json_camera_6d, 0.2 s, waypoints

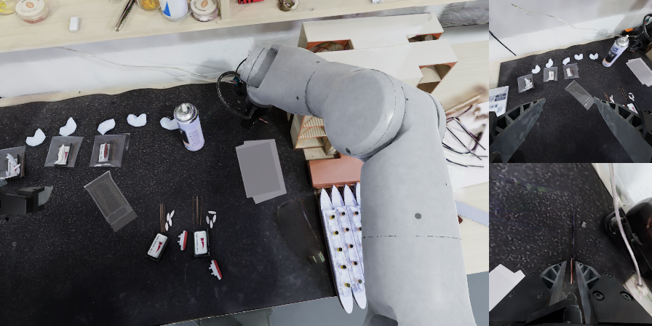R 30 -131 892, -7 19 98, 49 -85 20, 14. L -382 47 567, 4 -15 99, 99 11 -2, 83. Camera 769, 0 -43 -90
{"right": {"position": [0.030, -0.131, 0.892], "rotation": [-0.870, -0.492, 0.037, 0.489, -0.849, 0.200], "gripper": 0.014}, "left": {"position": [-0.382, 0.047, 0.567], "rotation": [0.109, -0.983, -0.150, 0.993, 0.113, -0.021], "gripper": 0.083}}

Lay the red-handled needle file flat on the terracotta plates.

{"right": {"position": [0.030, -0.132, 0.895], "rotation": [-0.875, -0.482, 0.038, 0.480, -0.856, 0.191], "gripper": 0.014}, "left": {"position": [-0.382, 0.047, 0.567], "rotation": [0.109, -0.983, -0.150, 0.993, 0.113, -0.021], "gripper": 0.083}}
